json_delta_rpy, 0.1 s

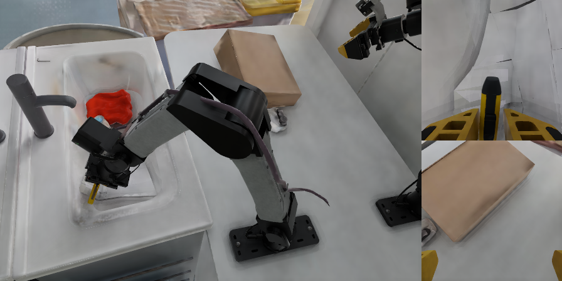R 417 -125 214, 55 51 -66, 67 -74 -2, 94. L 242 578 -25, 23 43 -87, -20 -86 -47, 18. Camera -169 448 670, 56 -21 -80, -23 -97 9

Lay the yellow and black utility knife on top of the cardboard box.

{"left": {"position": {"x": 0.6, "y": -0.2, "z": -0.1}, "grip": 0.19}}
